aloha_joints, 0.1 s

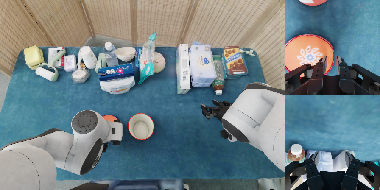R joints 16 11 -25 -146 116 152 -6, 494 -308 81, 60 28 -75, -40 92 1, 55. L joints -4 -2 -14 -169 -5 166 26, 306 155 42, -1 -1 -100, -100 -9 1, 21. Camera 222 1 828, 37 1 -93, 8 -100 2
[-0.076, -0.043, -0.242, -2.956, -0.083, 2.903, 0.460, 0.25, 0.280, 0.189, -0.439, -2.543, 2.017, 2.651, -0.096, 0.65]

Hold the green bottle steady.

[-0.092, -0.139, -0.248, -2.959, -0.121, 2.818, 0.470, 0.25, 0.272, 0.226, -0.448, -2.485, 2.093, 2.706, -0.052, 0.65]
